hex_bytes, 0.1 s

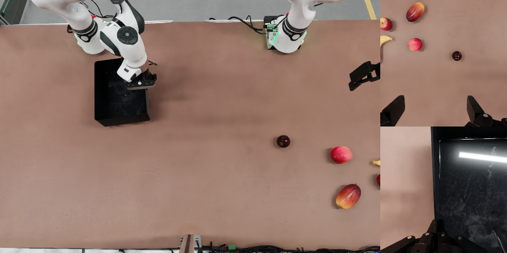R -234 965 543, -4 100 0, -99 -4 -13, 4. L 470 552 303, 6 100 0, -100 6 -1, 89. Camera 1064, -2 94 33, 100 2 0

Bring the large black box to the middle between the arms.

800800800800800800FFD80080080080080080000D
